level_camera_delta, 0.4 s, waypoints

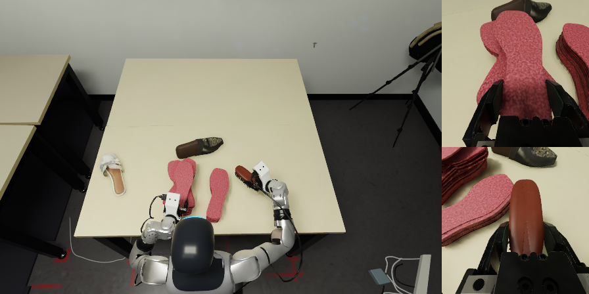R 142 995 487, -58 58 58, 71 1 71, 43. L -158 1012 395, 14 48 86, 98 3 -17, 56. Camera 1121, 1 84 55, 100 -2 0

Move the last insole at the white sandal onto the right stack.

R500500500500500500482 L536498505502507500487
